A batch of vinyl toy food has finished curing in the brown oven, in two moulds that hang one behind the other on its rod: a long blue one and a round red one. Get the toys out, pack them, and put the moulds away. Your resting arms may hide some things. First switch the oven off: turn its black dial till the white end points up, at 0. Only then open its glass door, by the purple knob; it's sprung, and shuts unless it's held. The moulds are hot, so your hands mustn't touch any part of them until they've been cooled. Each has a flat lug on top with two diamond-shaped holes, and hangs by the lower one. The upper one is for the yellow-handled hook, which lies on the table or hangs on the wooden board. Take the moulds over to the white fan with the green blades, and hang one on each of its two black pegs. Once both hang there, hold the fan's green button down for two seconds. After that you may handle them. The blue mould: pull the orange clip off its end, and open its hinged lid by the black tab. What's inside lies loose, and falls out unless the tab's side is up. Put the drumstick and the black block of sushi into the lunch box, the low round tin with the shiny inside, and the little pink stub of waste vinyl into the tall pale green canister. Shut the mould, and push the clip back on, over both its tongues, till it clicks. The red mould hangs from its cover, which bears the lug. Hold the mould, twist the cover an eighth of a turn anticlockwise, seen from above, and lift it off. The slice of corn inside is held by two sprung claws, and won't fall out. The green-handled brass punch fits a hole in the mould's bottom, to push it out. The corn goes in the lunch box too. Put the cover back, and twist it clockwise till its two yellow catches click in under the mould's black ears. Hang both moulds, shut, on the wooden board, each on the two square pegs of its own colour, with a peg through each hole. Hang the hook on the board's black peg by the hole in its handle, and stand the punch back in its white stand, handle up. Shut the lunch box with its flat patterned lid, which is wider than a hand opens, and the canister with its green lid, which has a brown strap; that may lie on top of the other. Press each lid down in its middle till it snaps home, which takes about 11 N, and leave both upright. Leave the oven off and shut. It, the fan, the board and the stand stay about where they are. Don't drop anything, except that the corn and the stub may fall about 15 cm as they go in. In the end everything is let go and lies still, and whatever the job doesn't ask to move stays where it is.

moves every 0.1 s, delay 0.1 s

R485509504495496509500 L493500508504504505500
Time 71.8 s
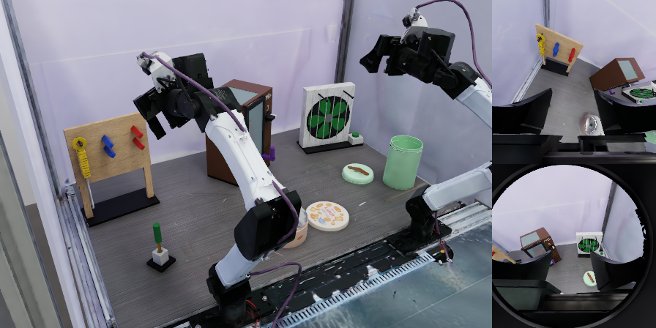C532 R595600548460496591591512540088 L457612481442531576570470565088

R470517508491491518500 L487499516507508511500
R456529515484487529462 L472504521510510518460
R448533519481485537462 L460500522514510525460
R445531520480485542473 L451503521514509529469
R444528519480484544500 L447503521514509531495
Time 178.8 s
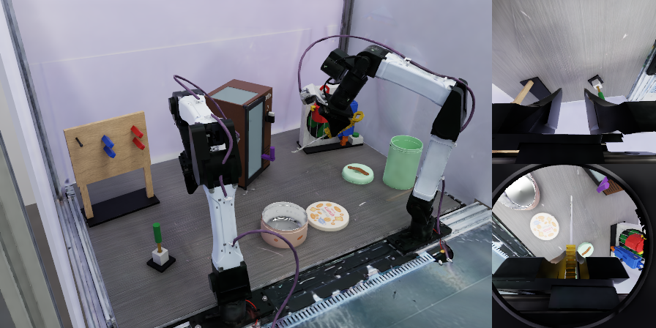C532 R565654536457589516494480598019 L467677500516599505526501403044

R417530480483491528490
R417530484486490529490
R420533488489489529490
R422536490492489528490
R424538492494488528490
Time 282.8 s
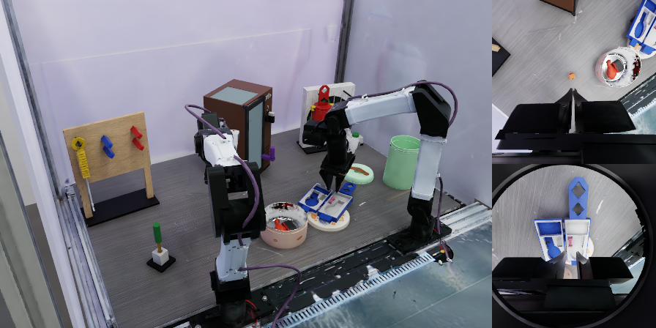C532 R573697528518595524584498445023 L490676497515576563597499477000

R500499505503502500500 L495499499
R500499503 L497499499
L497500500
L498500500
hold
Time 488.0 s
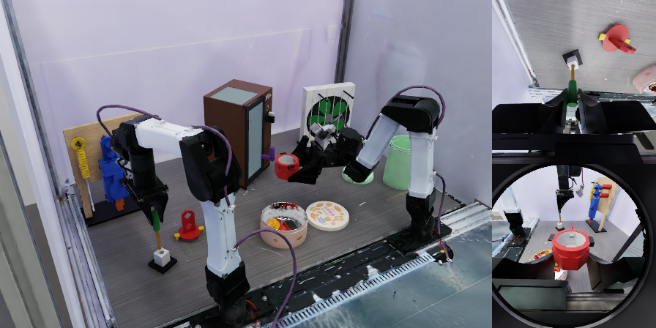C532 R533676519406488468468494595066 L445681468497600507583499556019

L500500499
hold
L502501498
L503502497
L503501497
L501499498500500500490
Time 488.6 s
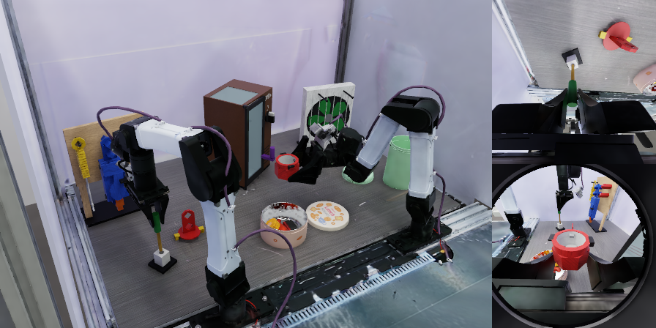C532 R533676519406488468468495595066 L446683467499600505583498556019

L499496500
L499496500
L499496501
L499496501
L499496501
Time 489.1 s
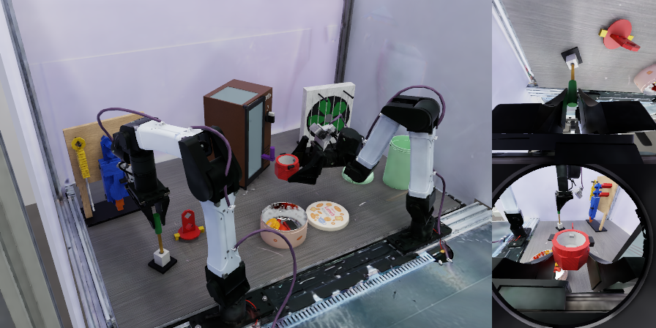C532 R533676519406488468468495595066 L447683467499600505583498556019

L499496501
L499496501
L499496501
L499496501
L499496501
L498496501
L498496501
L498497501
L499497501
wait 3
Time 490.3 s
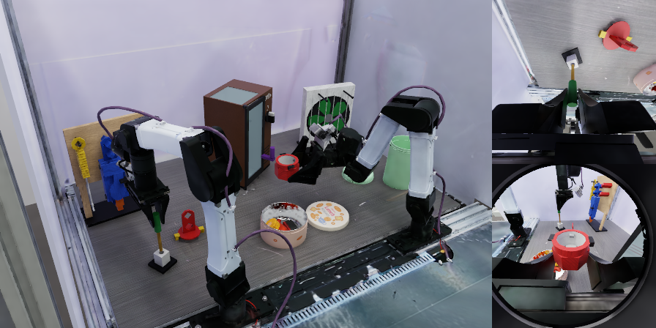C532 R533676519406488468468496595066 L446682467498600506583499556019

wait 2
L499503501
L497505502499500499490
L498506502
L498507502498500498490
L499509501497500497490
L499510501497500497490
L499512501496500496490
L499512501496500496490
L499511501496500496490
L499509501497500497490
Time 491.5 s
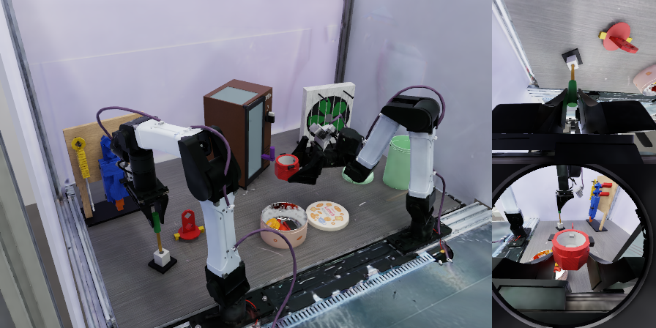C532 R533676519406488468468496595066 L446683467499600505583498556019

L499508501498500498490
L499508500
L500508500498500498490
L500507500498500498490
L501506499498500498490
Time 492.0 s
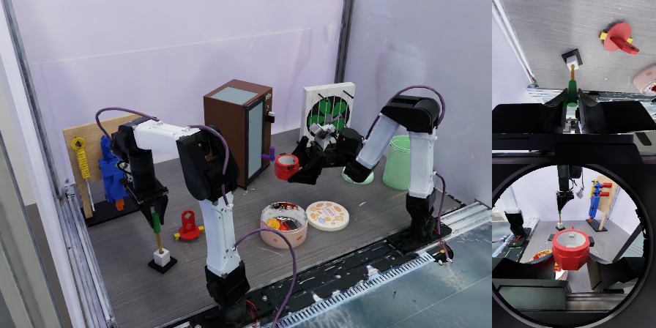C532 R533676519406488468468496595066 L446684467500600504583498556019

L500504500
L500502500
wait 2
L502507498499500499490
L504513497
L504518497
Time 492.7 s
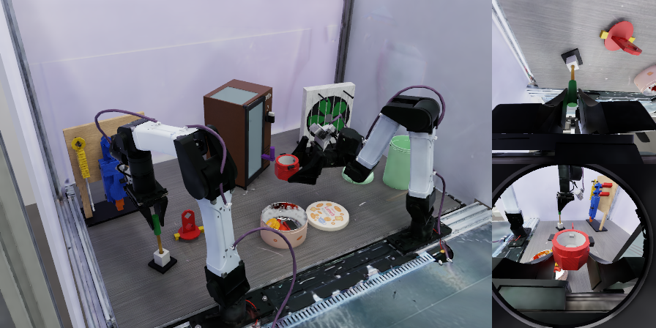C532 R533676518406488467468496595066 L446685467501600503583498556019

L503521498
L502519498
L502518498
L504514496499500499490
L505510495498500498490
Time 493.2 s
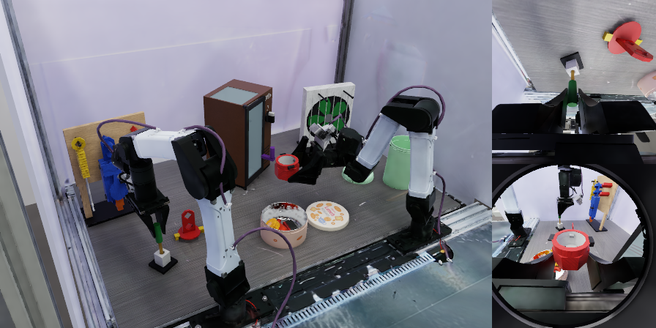C532 R533676518406488467468496595066 L446691467502600502583497556019

L502504498499500499524
L499500501501500501524
L503490498499500499522
L508480493497500497500
L513465497500500496500
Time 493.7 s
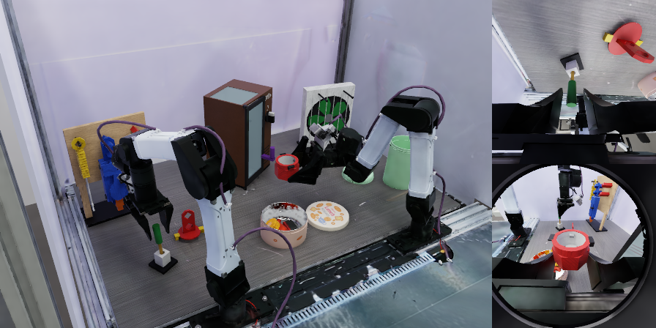C532 R533676518406488467468496595066 L446691467501600502583497556041

L517453501502499496500
L524455505509499500500
L531459508514498503500
L542457510524498510500
L549453512531497516500
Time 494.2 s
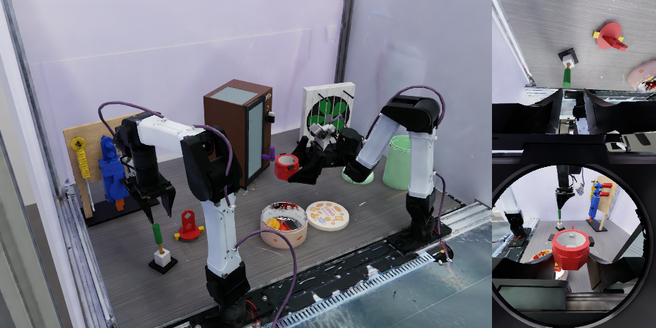C532 R533676518406488467468496595066 L450678469498599510583496556041

L547454513534497520500
L538454517536496524500
L525468525536497523518
L515481530535497522518
L504500536534500521513
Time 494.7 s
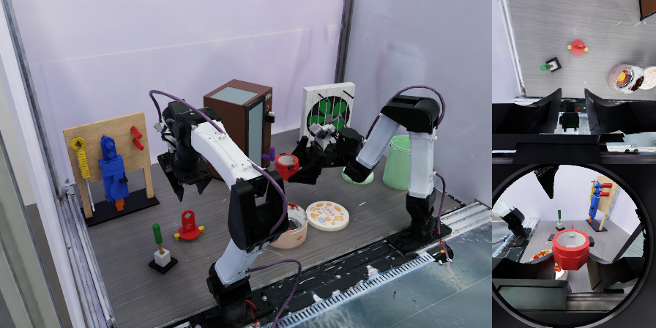C532 R533676518406488467468496595066 L469662472476584549586495551052

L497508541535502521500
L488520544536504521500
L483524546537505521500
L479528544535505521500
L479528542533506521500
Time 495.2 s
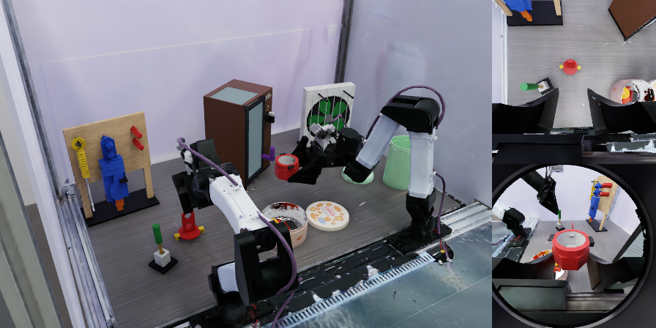C532 R533676518406488467468496595066 L472678480467559573589495545059

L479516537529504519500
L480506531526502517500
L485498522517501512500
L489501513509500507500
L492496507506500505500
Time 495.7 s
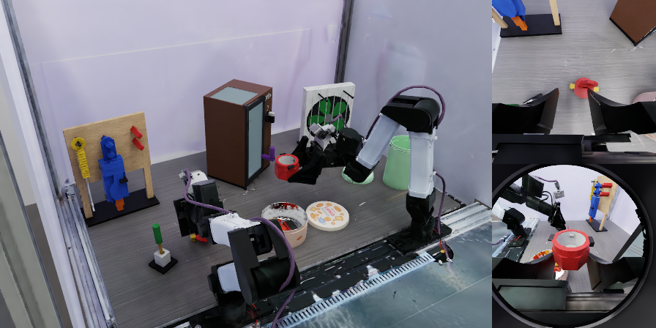C532 R533676518406488467468496595066 L467696487463543582591498542059

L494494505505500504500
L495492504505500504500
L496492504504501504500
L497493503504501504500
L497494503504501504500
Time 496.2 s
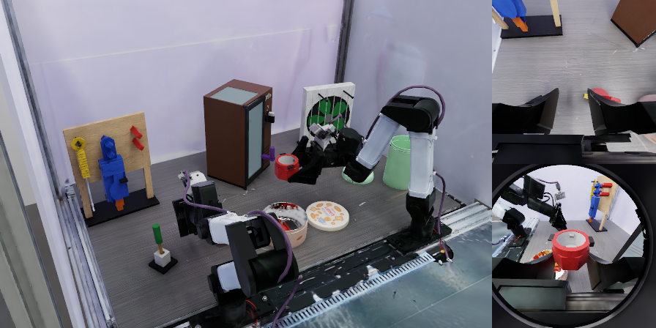C532 R533676518406488467468496595066 L466696488462541583591499542059

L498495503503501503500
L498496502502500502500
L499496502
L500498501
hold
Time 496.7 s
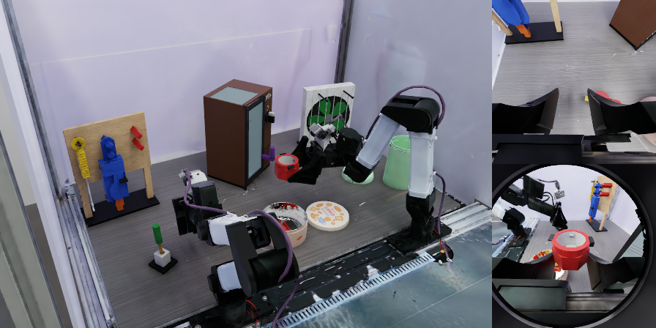C532 R533676518406488467468496595066 L466695488461538584591500542059

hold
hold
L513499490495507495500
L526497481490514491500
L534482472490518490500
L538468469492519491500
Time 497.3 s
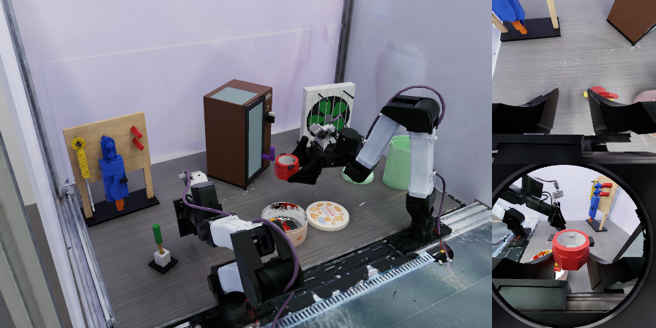C532 R533676518406488467468496595066 L468694486466541585593499538059

L529481475494509495500
L519502482493499498500
L520520496492496499500
L522523506494494500500
L523522508495497499500
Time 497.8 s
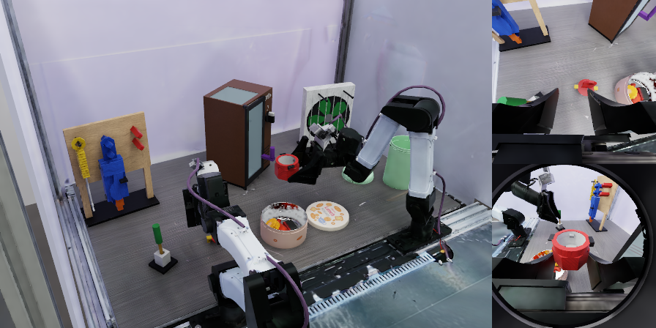C532 R533676518406488467468496595066 L476684481475540588596499527059

L521518508496498499500
L514512505497500498500
L512509503498501498500
L507506501
L503505500
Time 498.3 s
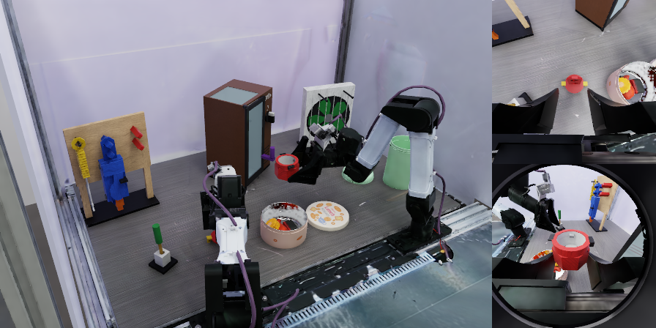C532 R533676518406488467468496595066 L487690484482546587598501520059

L501504500
L500504499
L500505499
L500505499
L500504499
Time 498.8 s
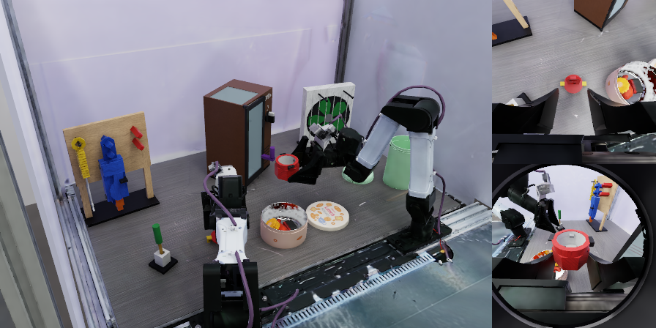C532 R533676518406488467468496595066 L488691485482545587598501520059

L499503499
hold
hold
hold
L500501504502502500500
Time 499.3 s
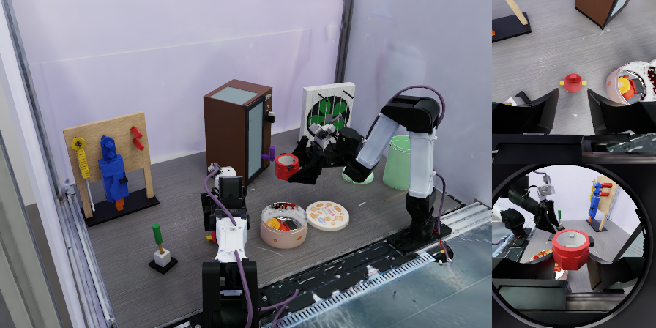C532 R533676518406488467468496595066 L488692484481546587598500521059

L500501507504504500500
L500505511505504500500
L500507514506505501500
L500509516505505502500
L499509516505505502500
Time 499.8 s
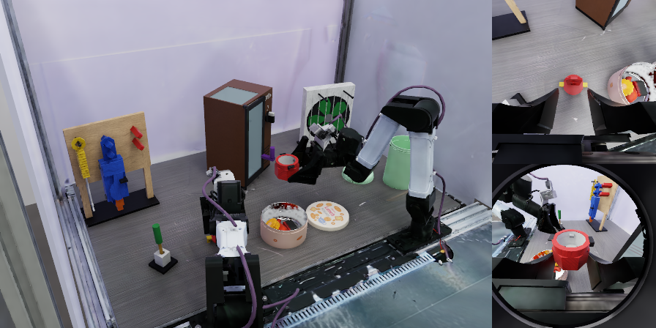C532 R533676518406488467468496595066 L487696486482545587598498521059

L498503518505503502500
L497498519506503502500
L497494520505503502500
L497494519505502502500
L497498514502502501500
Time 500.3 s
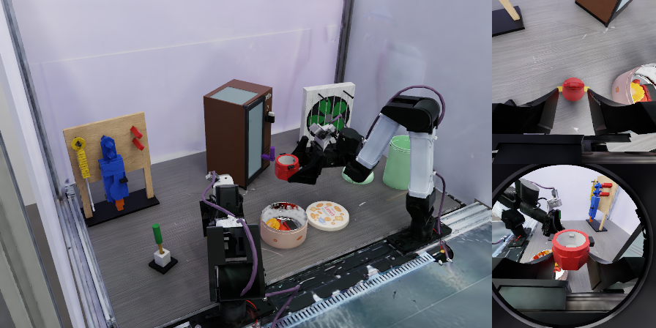C532 R533676518406488467468496595066 L486701490482546587598499521059

L498501510500503501500
L499500506500502501500
L501498504501502502500
L502495504502502502500
L502495503501502502500
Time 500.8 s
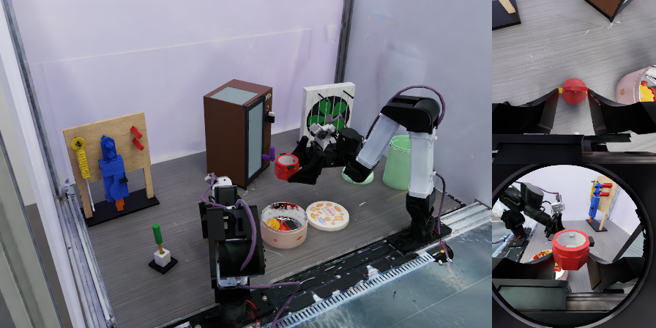C532 R533676518406488467468496595066 L485704492482548586598499522059

L501496502
L501497502
L500496502
L501496502
L500496502
L501496502
L500497502
L500497502
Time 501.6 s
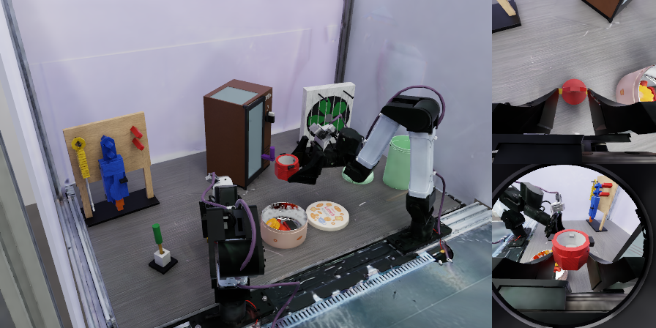C532 R533676518406488467468496595066 L485704492482548586598500521059

L501497502
L501497502
L500497502
L500497502
L500498501
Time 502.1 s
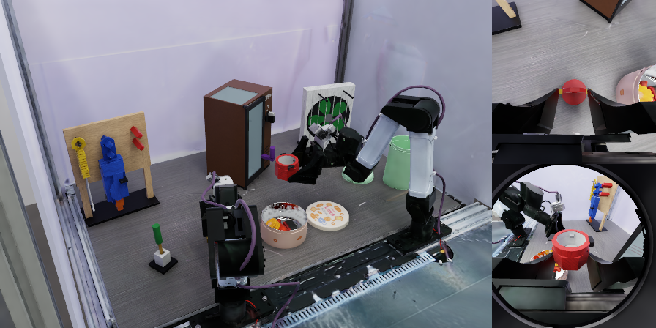C532 R533676518406488467468496595066 L485704492482547586598500520059

hold
hold
hold
hold
hold
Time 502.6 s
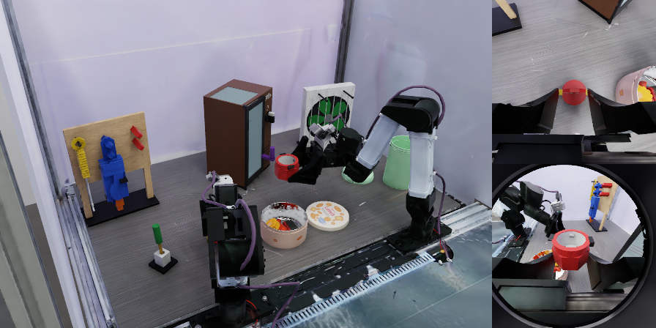C532 R533676518406488467468496595066 L485703493482548586598500520059

L500500500501500500460
L500500500501500500460
L500500500501500500460
L500500500501500500463
L500500500500500500463
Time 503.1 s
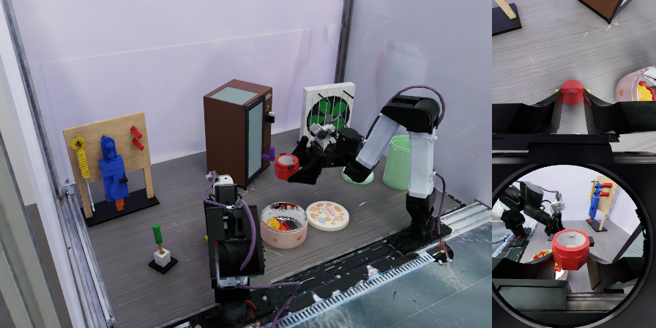C532 R533676518406488467468496595066 L486703493482548586598500520038

L500500500500500500463
L503492498498501499490
L505484496496502498490
L510468496495505498490
L514456497495507497490
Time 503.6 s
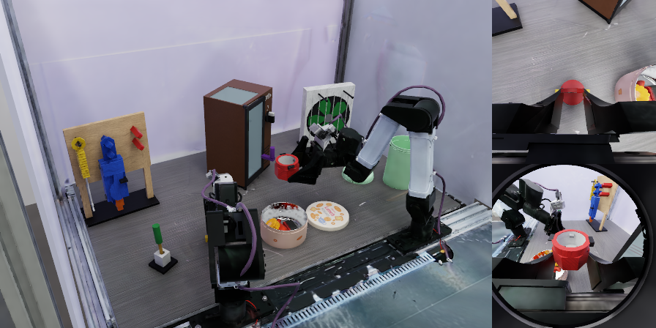C532 R533676518406488467468496595066 L486700492483548586598500520038

L522448501495513496490
L530447504493518495490
L535445507493521495490
L537442509494522495490
L537443511495521496490
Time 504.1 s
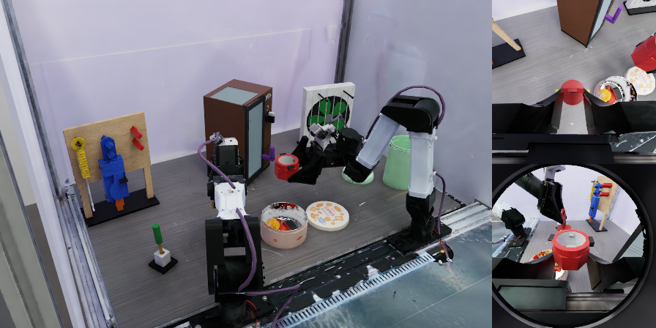C532 R533676518406488467468496595066 L492674497497546589600497505038

L535445512495519497490
L534449516497513498490
L533452521499508499490
L539460526501505499490
L542464531502502499490
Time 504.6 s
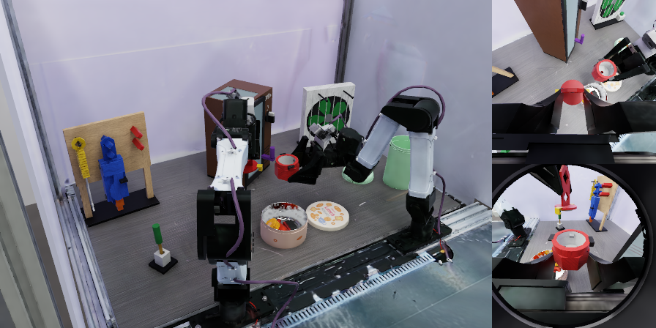C532 R533676518406488467468496595066 L506649506516544588599495485038

L548471534503500499490
L553473536504500498490
L550486533503501499490
L546494531503501499490
L529507522502501499490
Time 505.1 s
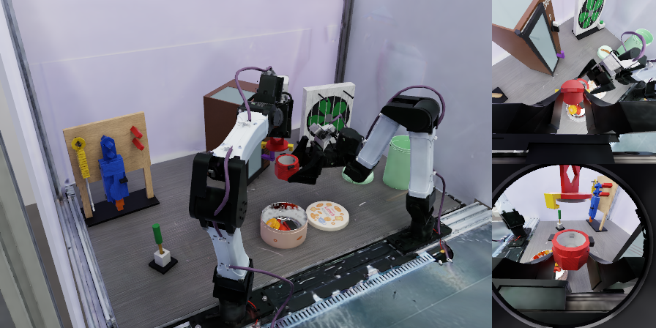C532 R533676518406488467468496595066 L528641518524543587597497475038

L517516514501500499490
L505515507501499499490
L502516502499499499490
L499513501
L499507501
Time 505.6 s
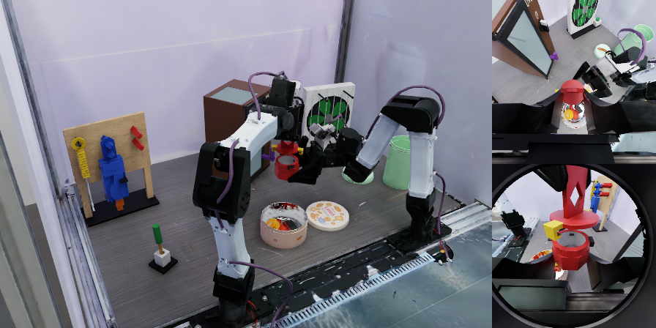C532 R533676518406488467468496595066 L534646521526545586596497472038

L499506501
L500506501
L500506501
L500506501
L499505501
L499502501
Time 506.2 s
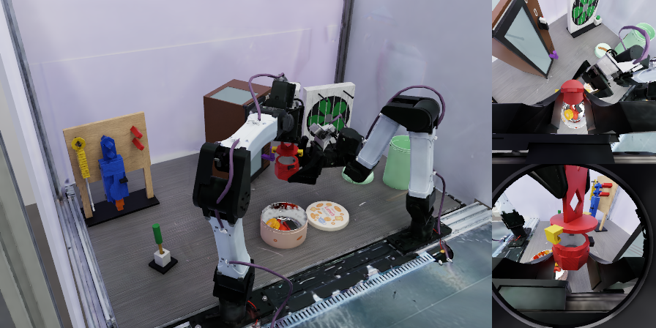C532 R533676518406488467468496595066 L535648521526545585596497472038

hold
hold
hold
hold
hold
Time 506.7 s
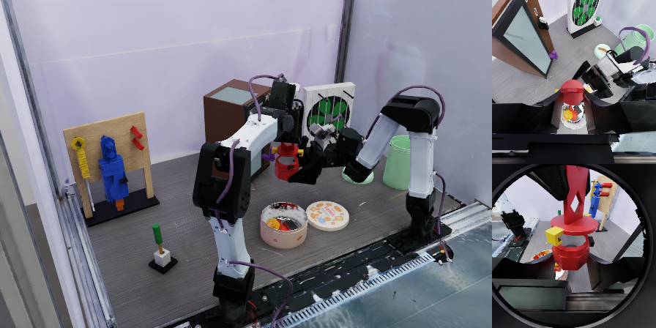C532 R533676519406488467468496595066 L535648522526545586596496473038

hold
L499499498502499500490
L498498496503498500490
L496500493504497499490
L496499490505497499490
L497498488506498498490
L498498487506498498490
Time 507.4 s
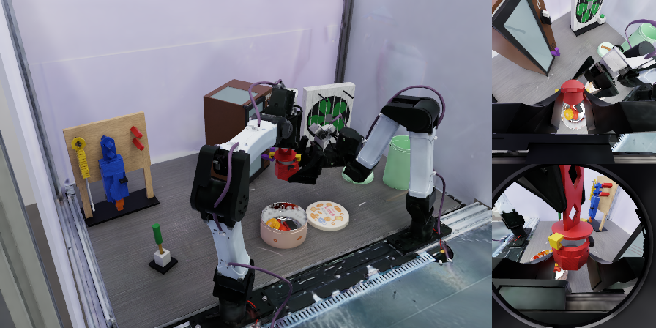C532 R533676519406488467468496595066 L533651520523544587597497476038

L499497489505499498490
L501496490504500499490
L502495493
L502495496
L501495498
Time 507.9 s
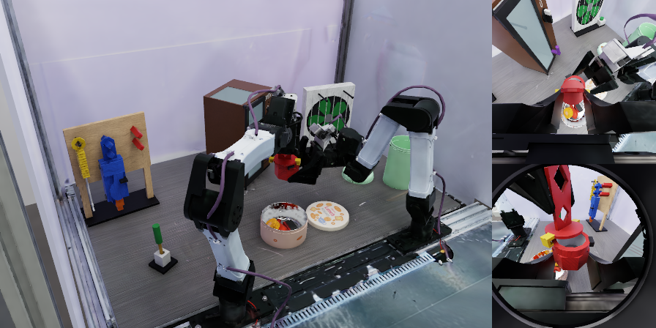C532 R533676518406488467468496595066 L532652516522541588597497477038

L501496499
L501496499
L501496498
L501496498
L501496499
L500498499
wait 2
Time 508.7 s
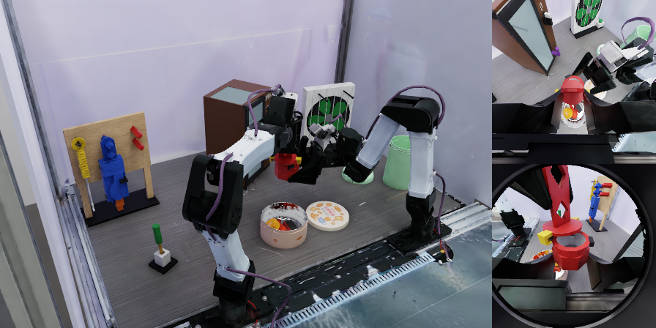C532 R533676518406488467468496595066 L533651515523539589597497476038

hold
L501503501
L502505501501501501490
L504513502500502502490
L506519503499503502490
L504506509501502501490
L503495514502502500490
L504495516
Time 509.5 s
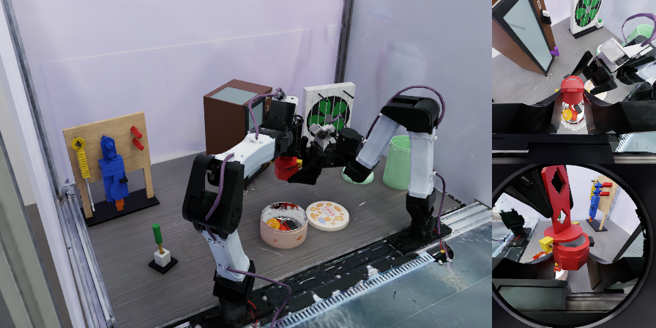C532 R533676519406489467468496595066 L533653516523538589597497476038

L504496517
L504499516499502501490
L504503513497502501490
L503505510494502501490
L503507507492502502490
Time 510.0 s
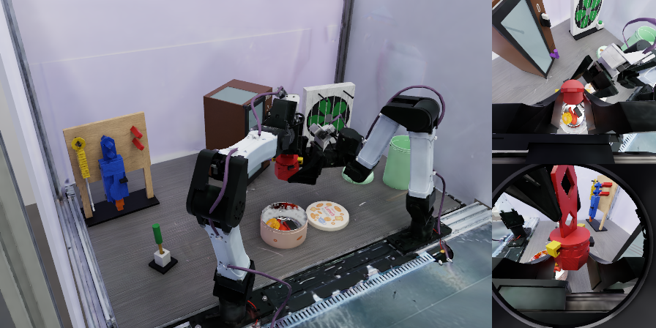C532 R533676519406489468468496595066 L534654520523539589597497476038

L503505504492505502490
L504505503491507503490
L505507499493513503490
L506510494494518503490
L502510495496516502490
